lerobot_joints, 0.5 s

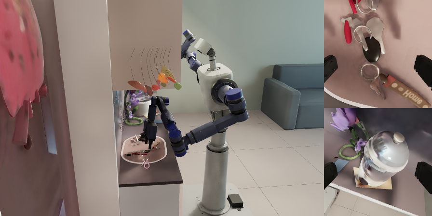R joints -42 -4 149 -145 130 108 37, 298 -454 433, 80 3 -60, 30 -88 35, 82. L joints 8 79 -15 -97 -63 106 -90, 463 186 49, 14 8 -99, 19 -98 -5, 82. Camera 534 1778 871, -9 -93 -34, -100 10 0
{"right_j1.pos": -41.6, "right_j2.pos": -4.1, "right_j3.pos": 149.3, "right_j4.pos": -144.8, "right_j5.pos": 130.2, "right_j6.pos": 108.1, "right_j7.pos": 37.3, "right_grip.pos": 100, "left_j1.pos": 7.9, "left_j2.pos": 78.7, "left_j3.pos": -14.9, "left_j4.pos": -97.1, "left_j5.pos": -63.1, "left_j6.pos": 106.0, "left_j7.pos": -89.6, "left_grip.pos": 100}

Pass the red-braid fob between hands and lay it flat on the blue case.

{"right_j1.pos": -41.6, "right_j2.pos": -4.1, "right_j3.pos": 149.3, "right_j4.pos": -144.8, "right_j5.pos": 130.2, "right_j6.pos": 108.1, "right_j7.pos": 37.3, "right_grip.pos": 100, "left_j1.pos": 10.5, "left_j2.pos": 77.6, "left_j3.pos": -14.7, "left_j4.pos": -97.5, "left_j5.pos": -59.9, "left_j6.pos": 105.1, "left_j7.pos": -96.7, "left_grip.pos": 58}
